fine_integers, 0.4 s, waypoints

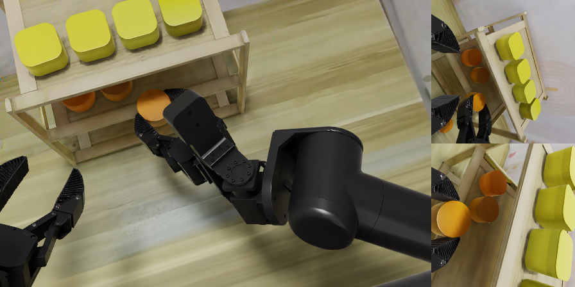R 409 26 185, 76 29 -58, 35 -94 -1, 50. L 340 182 316, 67 -47 -58, -57 -82 0, 60. Camera 160 28 979, 20 -8 -98, -37 -93 0
40934,2590,18502,-26079,-4695,-13475,5003,33963,18211,31577,24544,-7673,12653,6018

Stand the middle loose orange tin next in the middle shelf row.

45873,550,17755,-26109,-4681,-13543,744,33973,18211,31588,24538,-7683,12637,5932
